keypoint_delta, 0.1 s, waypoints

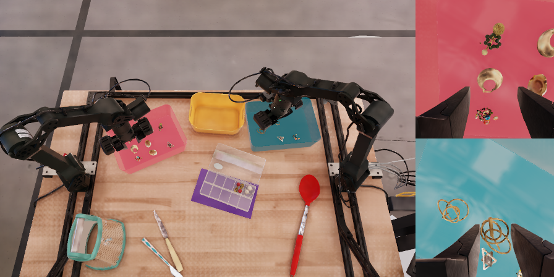R 248 996 530, 0 100 4, 84 -2 55, 24. L -276 1005 435, 0 100 1, 87 -1 50, 40. Camera 1052, 0 91 41, 100 0 0

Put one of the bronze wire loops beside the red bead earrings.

R451460433498499507498501481 L500500500505499502497499498
